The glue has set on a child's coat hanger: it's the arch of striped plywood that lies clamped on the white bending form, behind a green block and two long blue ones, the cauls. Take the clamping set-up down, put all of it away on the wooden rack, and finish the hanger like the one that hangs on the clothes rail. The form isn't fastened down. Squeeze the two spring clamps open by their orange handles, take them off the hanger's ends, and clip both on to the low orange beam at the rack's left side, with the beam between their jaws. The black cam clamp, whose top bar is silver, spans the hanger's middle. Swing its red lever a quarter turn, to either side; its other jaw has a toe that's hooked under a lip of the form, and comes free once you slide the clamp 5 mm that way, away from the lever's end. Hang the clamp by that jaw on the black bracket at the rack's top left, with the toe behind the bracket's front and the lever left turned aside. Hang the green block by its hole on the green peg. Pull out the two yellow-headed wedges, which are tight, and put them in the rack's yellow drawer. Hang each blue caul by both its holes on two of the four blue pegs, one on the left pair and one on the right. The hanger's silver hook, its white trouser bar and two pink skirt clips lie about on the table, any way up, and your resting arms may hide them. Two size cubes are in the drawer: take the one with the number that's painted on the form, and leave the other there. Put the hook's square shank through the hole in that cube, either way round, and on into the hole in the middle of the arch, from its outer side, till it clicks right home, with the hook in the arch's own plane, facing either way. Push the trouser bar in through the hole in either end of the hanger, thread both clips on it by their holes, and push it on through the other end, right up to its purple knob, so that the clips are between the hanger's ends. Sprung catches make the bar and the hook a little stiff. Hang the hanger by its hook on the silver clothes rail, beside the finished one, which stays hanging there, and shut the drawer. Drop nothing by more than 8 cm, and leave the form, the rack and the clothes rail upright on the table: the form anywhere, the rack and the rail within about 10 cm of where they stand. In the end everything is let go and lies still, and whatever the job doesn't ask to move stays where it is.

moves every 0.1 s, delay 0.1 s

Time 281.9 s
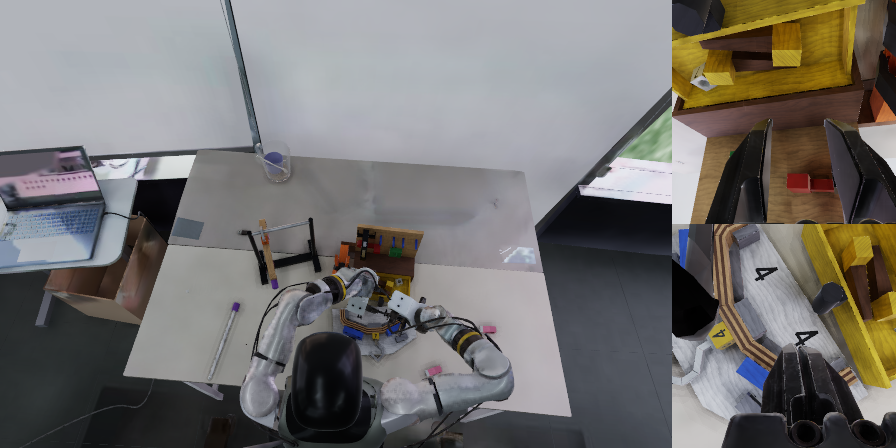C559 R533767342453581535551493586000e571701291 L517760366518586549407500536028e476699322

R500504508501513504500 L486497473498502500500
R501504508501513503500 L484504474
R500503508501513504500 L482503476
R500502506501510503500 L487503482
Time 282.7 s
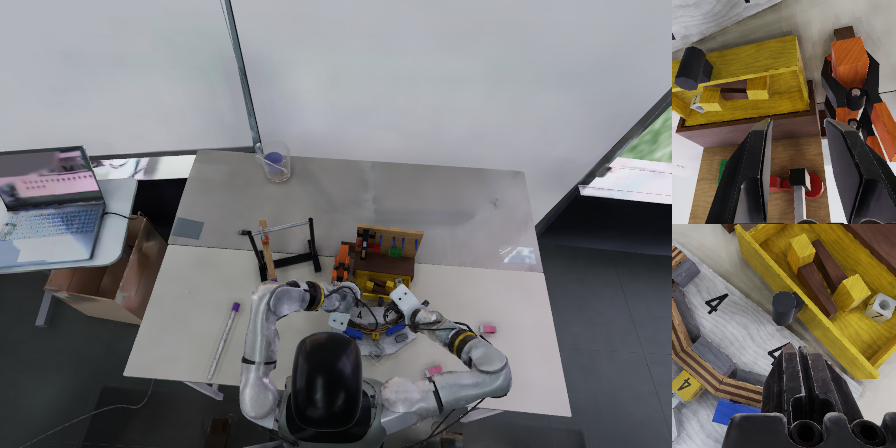C559 R535770348462576553578495563000e571704293 L508761356518587547407500537028e466690322

R500502511502515505500 L502498499
R500501510502514504500 L502498499
R500501509502513504500 L502498499
R500501509502513504500 L502498499
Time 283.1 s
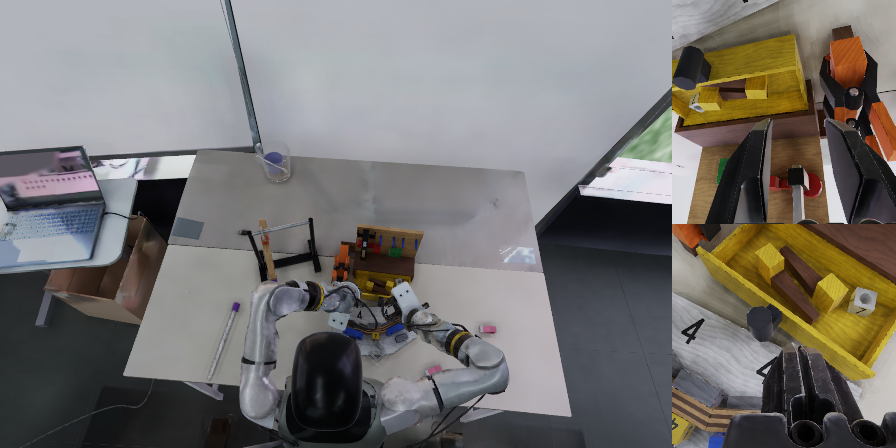C559 R536771351469573560588498548000e570705295 L508760356518586547407500536028e466690322

R500501508502511504500 L502498499
R499499505502506502500
R499498503
R499499501
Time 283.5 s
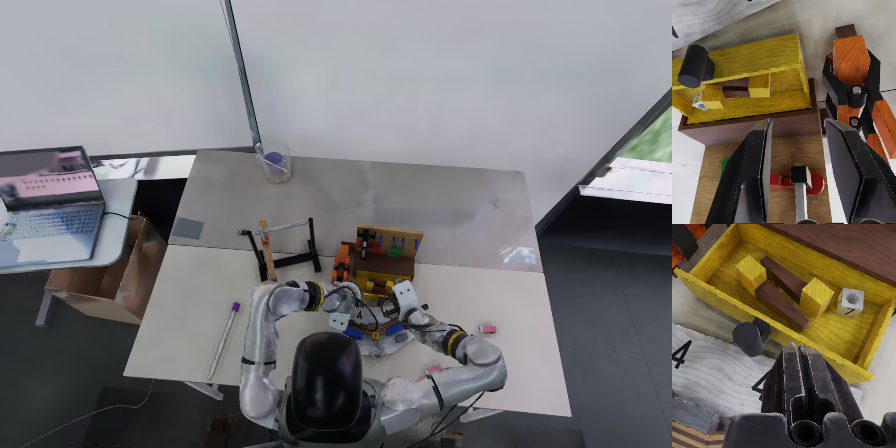C559 R536771353473572564592499540000e570706296 L508760356519586547407500537028e466690322

R498499501
R498499501
R498499501
hold
hold
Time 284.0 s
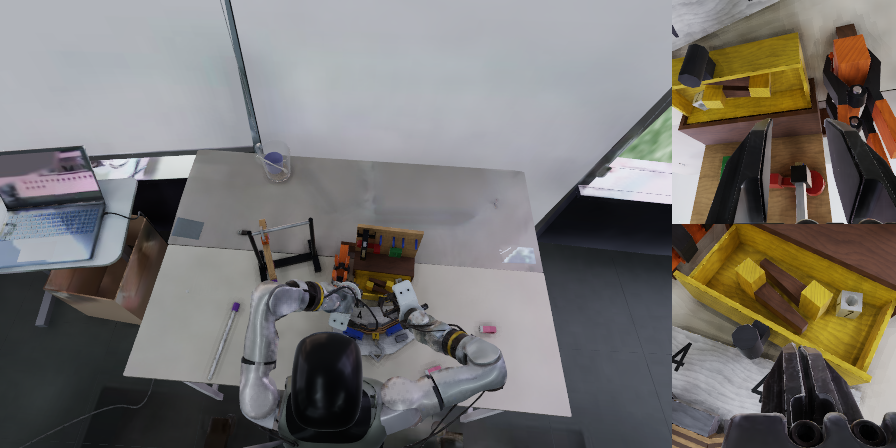C559 R536771353473571565592499540000e570707296 L508760356519586547407500537028e466690322

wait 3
R500510500500501501500
R499520500500502501500
R502519510
R506511519
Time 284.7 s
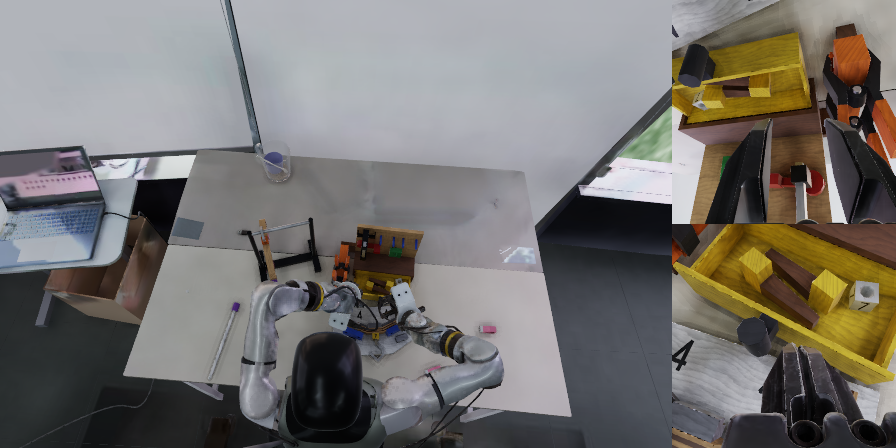C559 R534776353472571564592501539000e569710298 L508760356519586547407500537028e466690322

R508504526
R508501529
R508497530
R508497527
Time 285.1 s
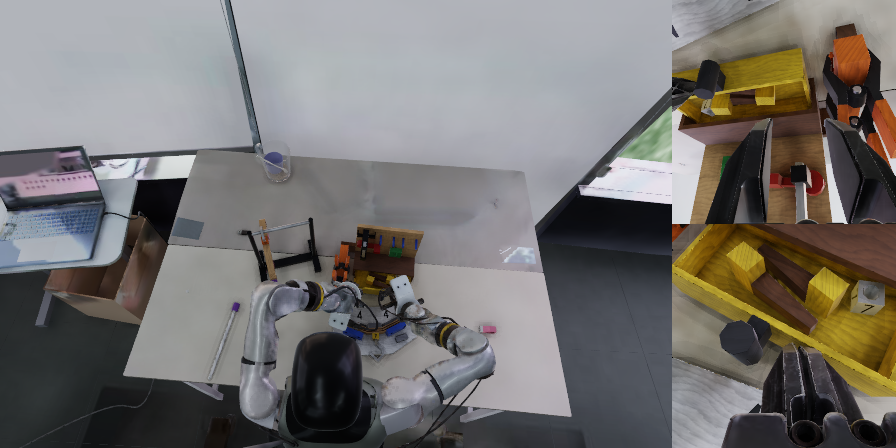C559 R535778362472571564592501539000e567712303 L508760356519586547407500537028e466690322

R507497522
R506496515
R506496513
R505496513
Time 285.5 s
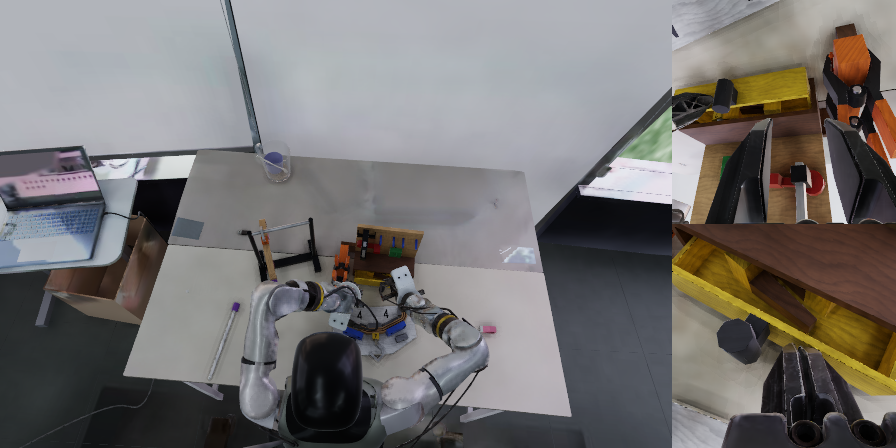C559 R536778366472572564592501539000e565714306 L508760356519586547407500537028e466690322

R505495514
R504495512e499504501
R504495512e499505500
R504495512
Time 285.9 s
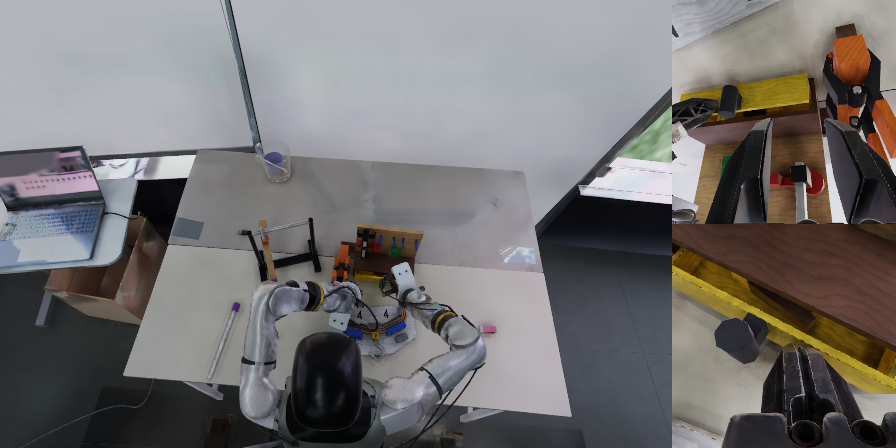C559 R537779369472572564592502538000e564715307 L508760356519586547407500537028e466690322

R504495513
R503495510
R503495507
R503495505
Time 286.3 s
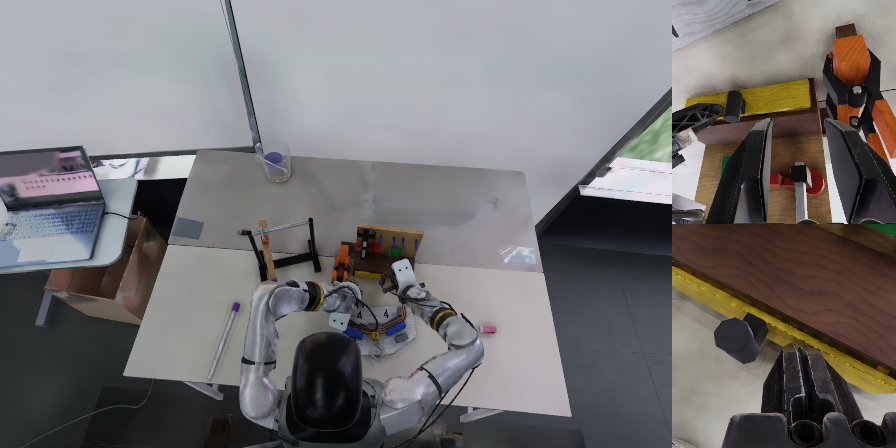C559 R537779371472572564592502538000e563716307 L508760356519586547407500537028e466690322

R503495505
R503495505
R503495505
R502495504
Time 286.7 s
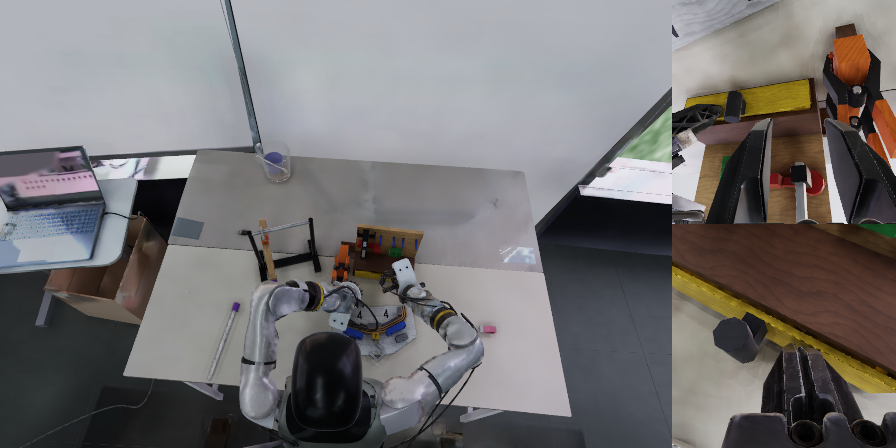C559 R537778372472572564592501538000e563716307 L508760356519586547407500537028e466690322

R501496503
R501496503
R501497503
R501497502
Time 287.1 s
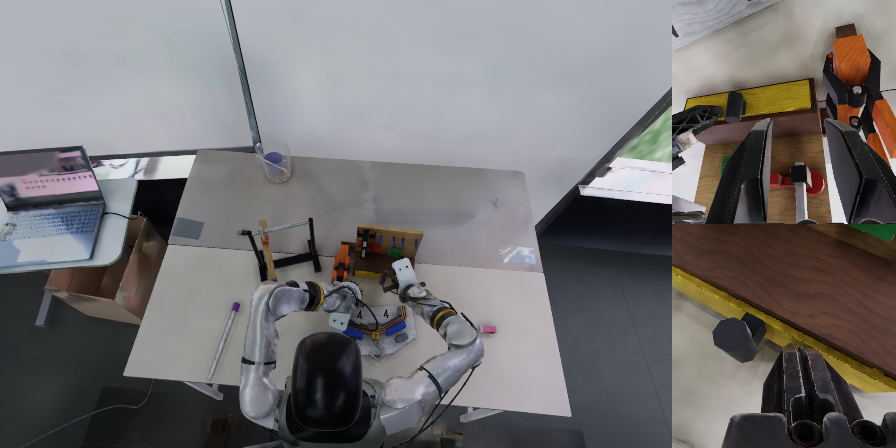C559 R538778372473572564592501538000e564715307 L508760356519586547407500537028e465689322

R501497502
R501497502
R501498502
R500498502
R500498501
R500498501
R501492488500499500500 L488491501
R501487475499497499500 L476482501
R497491475498496500500 L479485500
R485505469493487499500 L478488497
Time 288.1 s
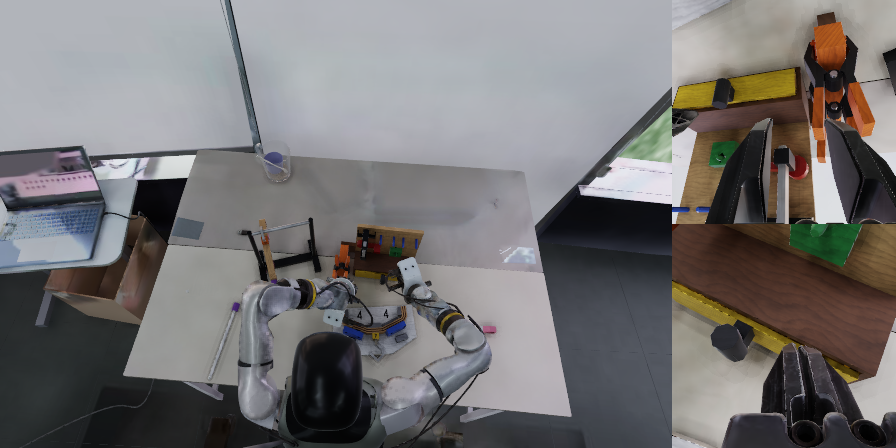C559 R540771369474568568593498537000e566711304 L502754357519586548406501535028e460686320

R484510468491482497500 L474484499
R489510472491485496500 L477486500
R487511471491483496500 L489498497499502502500
R486511468490480495500 L496504497
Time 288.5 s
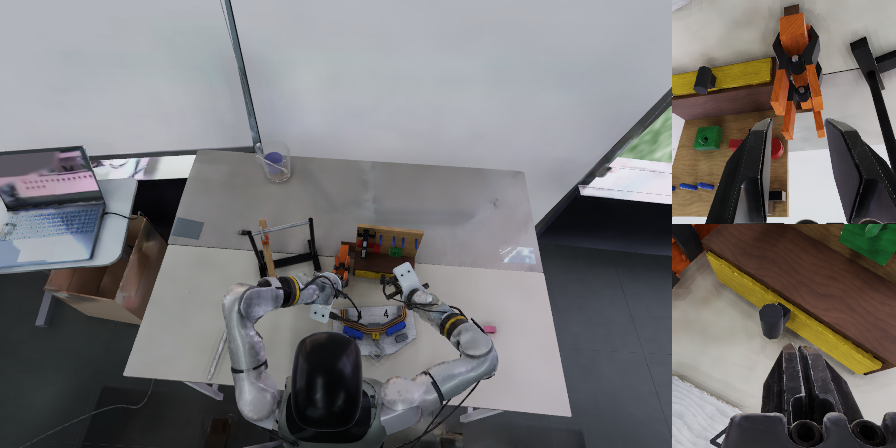C559 R536769364465571561585497553000e568708301 L496749357519586547407501536028e454682318

R486510465490477494500 L498502499
R485510463489476494500 L498501500
R487511463489477494540
R488511463489477493540
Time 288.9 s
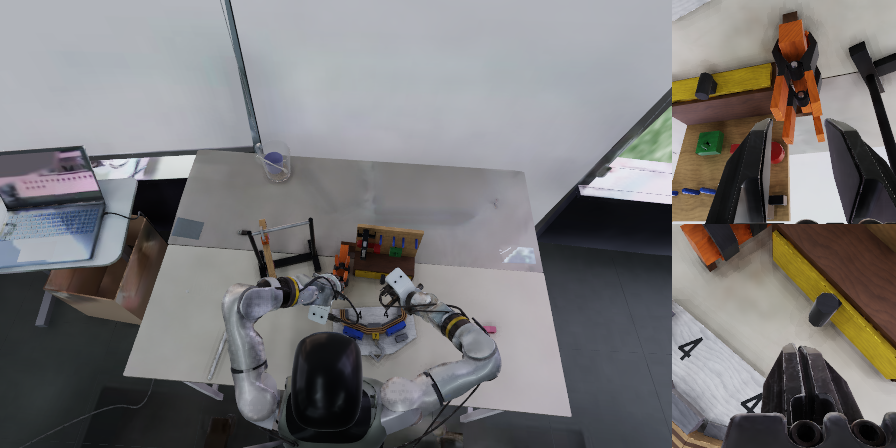C559 R530768356455576547568495573012e568706300 L496750357519586547407500537028e454682318

R489512463490477492540
R490512463490477491537
R492513464490477491524
R494513464490478491510
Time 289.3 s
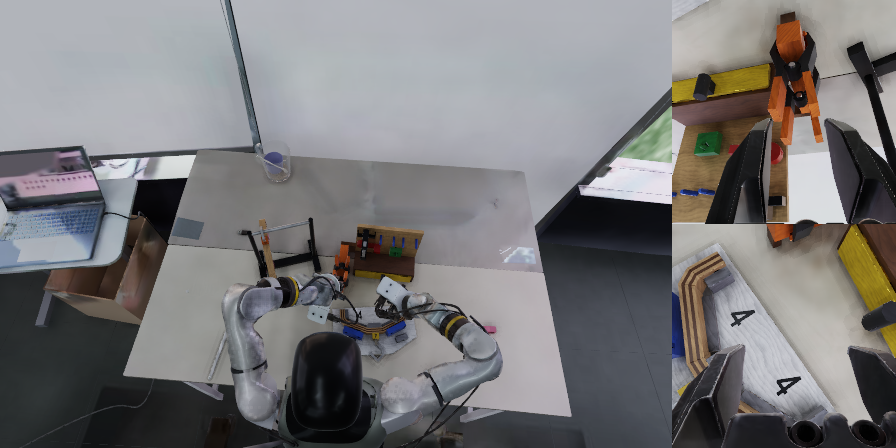C559 R525768348451582530545494589068e568704300 L495750357519586547407500537028e454682318

R495514464491478490500
R495514464491478490500
R497515465492478489500e499505503
R498516466492478488500e499506504
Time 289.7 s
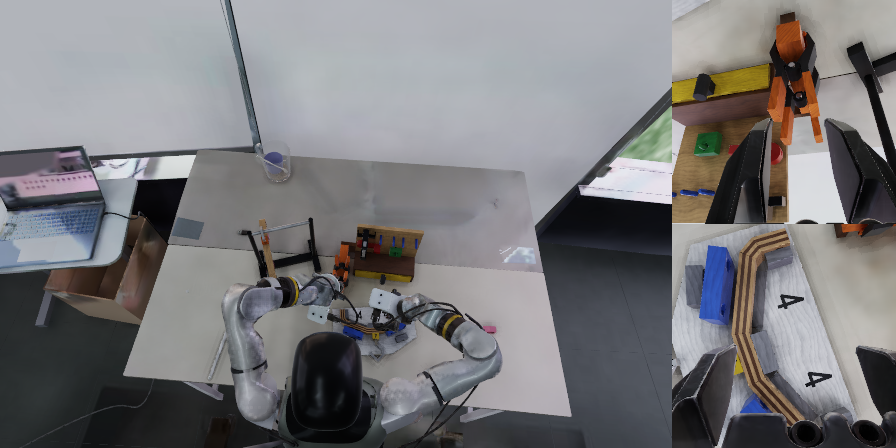C559 R523770339454588514520494598069e567703300 L495750357519586547407500537028e454682318

R499514469494478488500
R499512472495478488500
R502511473495479487500
R504512472494480487500
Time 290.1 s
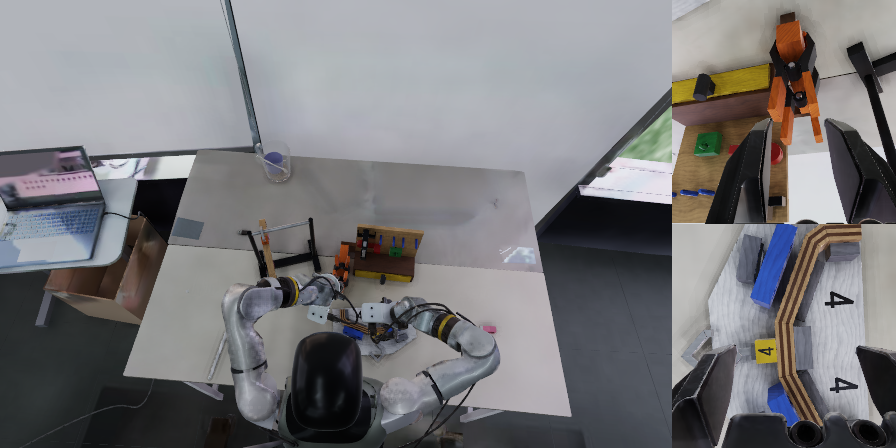C559 R521771332462593503493494600069e566703302 L495750357519586547407500537028e454682318

R506512474495480486500
R507511476496480486500
R509509479498480485500
R511508480498481484500
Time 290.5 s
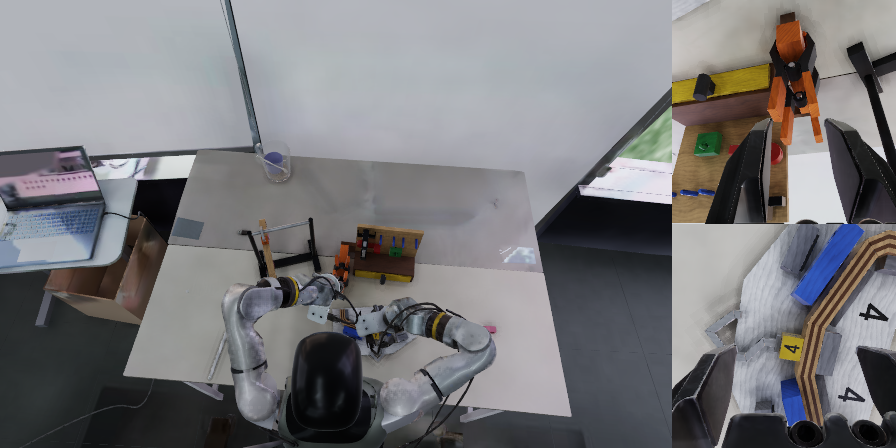C559 R521772328476597497468495595069e564702305 L495750357519586547407500537028e454682318

R512507483499481484500
R512507485500482484500
R512505487501482484500
R512503488502482484500
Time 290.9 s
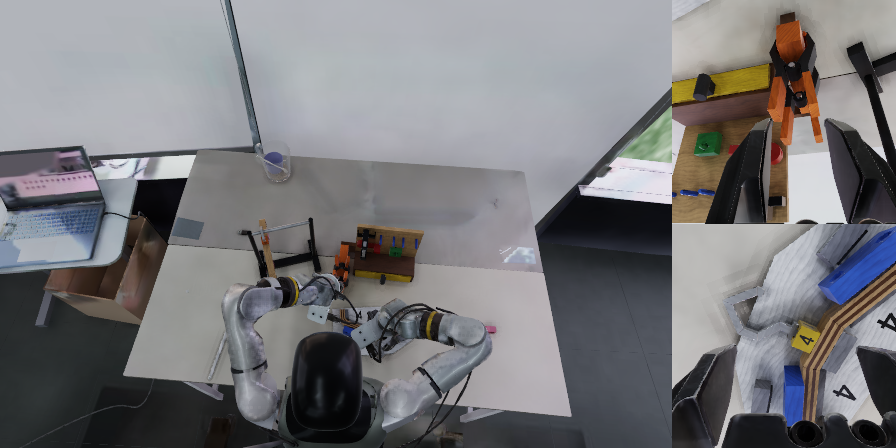C559 R523772325492600498446497584069e562700307 L495750357519586547407500537028e454682318

R511501491503483485500
R510500493504483485500
R508499496505484485500
R508497498507484485500
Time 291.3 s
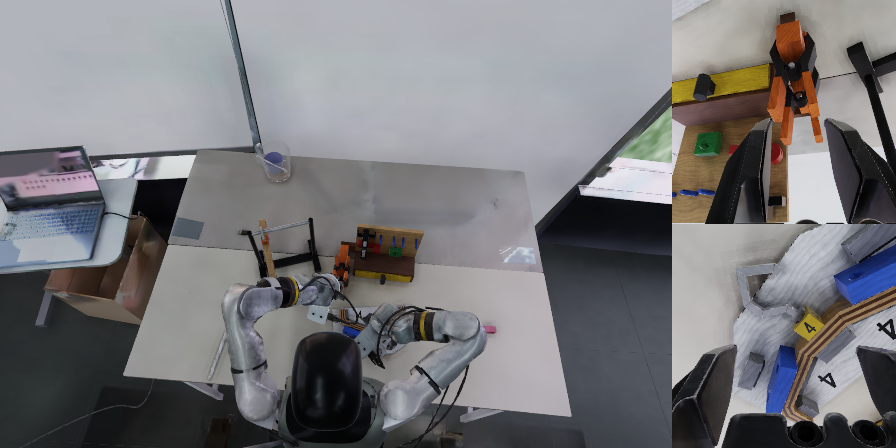C559 R524770326506600508428499570069e558698310 L495750357519586547407500537028e454682318

R503497500508485486500
R499498500509485487500
R491500501510486488500e474506521
R485501502511486489500
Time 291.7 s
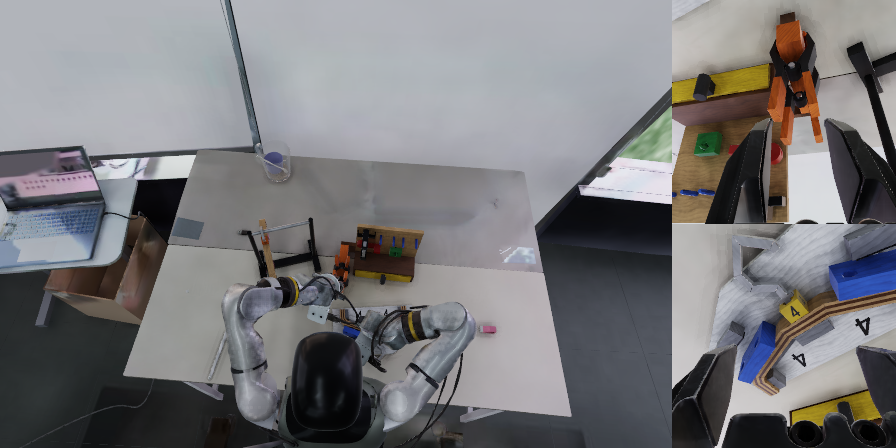C559 R521767328515596524415501553069e551697316 L495750357519586547407500537028e454682318

R480503503511489492500
R483503502509492494500
R488504502507496495500
R492504500506497495500
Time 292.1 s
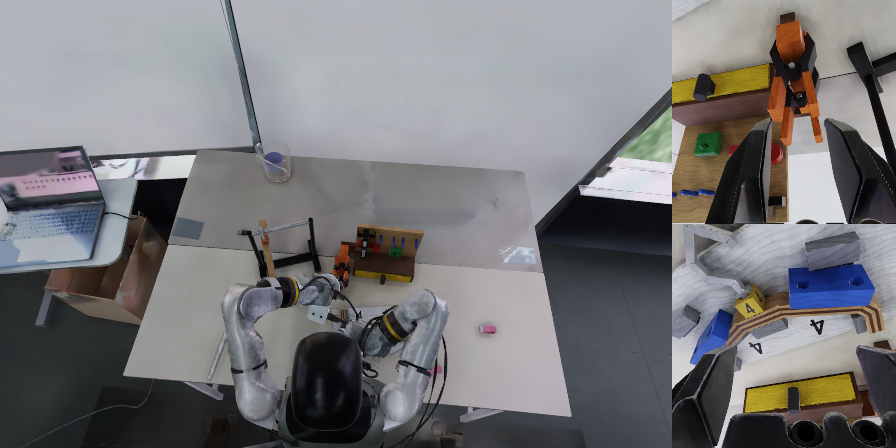C559 R511767330516591539407500538069e539699322 L495750357519586547407500537028e454682318

R497504500504499496500
R500506500503500496500
R502508499501500496500
R501509498501500496500
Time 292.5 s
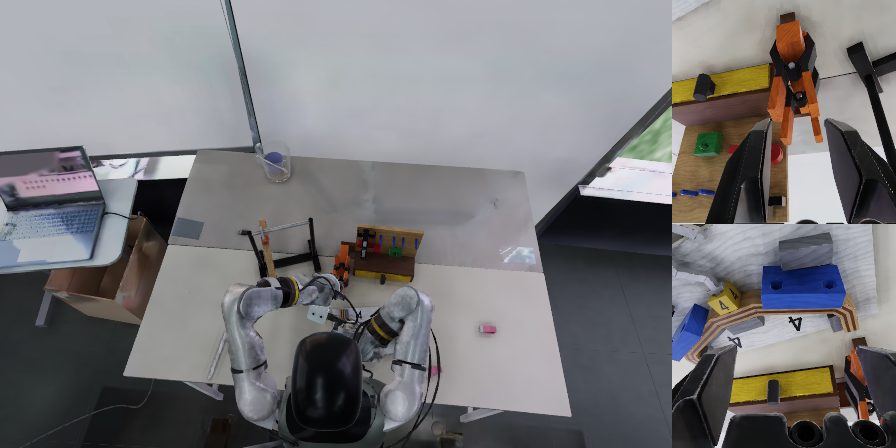C559 R508768331515588544406499534069e533700324 L495750357519586547407500537028e454682318

R502510498501500497500
R502511497501500497500
R503510497501500497500
R504508496500501497500
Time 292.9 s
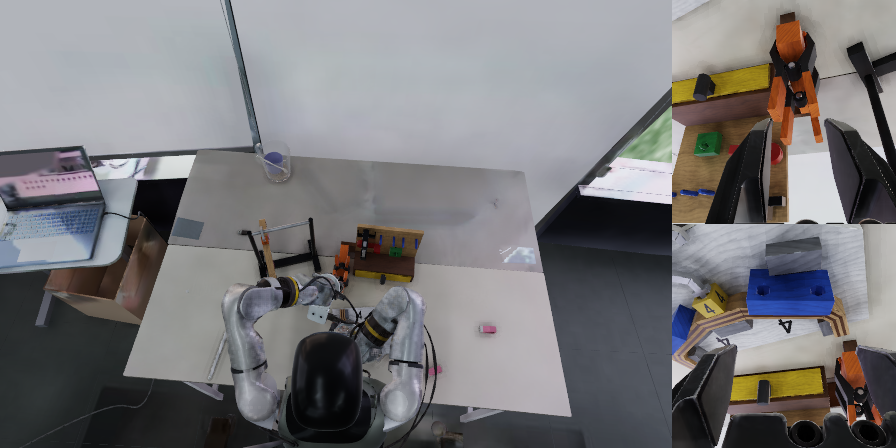C559 R506769332515587547405499532069e530702325 L495750357519586547407500537028e454682318

R506506496499501497500
R508506496498502497500
R508506495498501497500
R508506495498502497500
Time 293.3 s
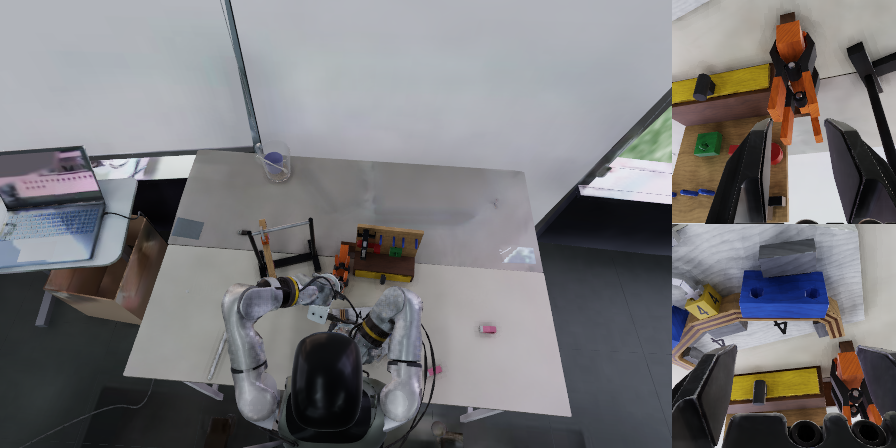C559 R506770332515587547405499532069e529703325 L495750357519586547407500537028e454682318

R508505495498502497500
R506504496
R504502497
R502502498
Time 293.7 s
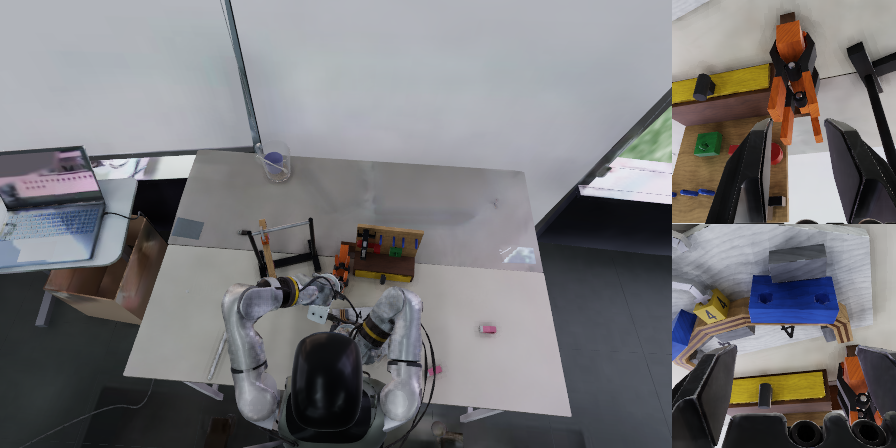C559 R507771331517587546406501533069e529703325 L495750357519586547407500537028e454682318

hold
hold
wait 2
R499508499501501501500
R498514499501502502500
